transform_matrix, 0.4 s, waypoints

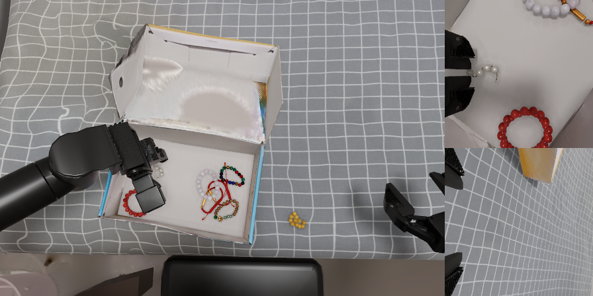R 372 -345 188, 79 19 -59, 25 -97 2, 82. L 425 235 43, 7 5 -100, -42 91 1, 9. Camera 292 9 856, 20 5 -98, 1 -100 -5
right matrix: 0.564 0.248 0.787 0.372 0.158 -0.969 0.191 -0.345 0.810 0.017 -0.586 0.188; gripper: 0.082
left matrix: -0.907 -0.415 0.068 0.425 -0.413 0.909 0.047 0.235 -0.081 0.014 -0.997 0.043; gripper: 0.009

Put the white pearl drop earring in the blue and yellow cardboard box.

left matrix: -0.909 -0.413 0.064 0.425 -0.410 0.911 0.047 0.234 -0.078 0.016 -0.997 0.041; gripper: 0.019
